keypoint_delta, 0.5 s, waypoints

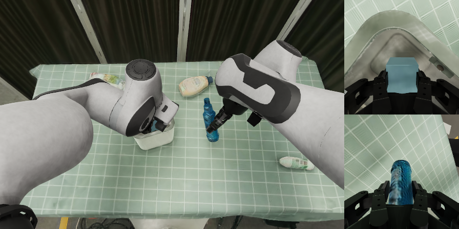R 133 724 268, -40 89 -24, -54 -43 -72, 38. L -73 778 291, 0 100 -3, -53 -3 -85, 42. Camera 874, 0 92 39, 100 1 0

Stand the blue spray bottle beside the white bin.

R501550517419453509484500553 L501500500490500487506501513
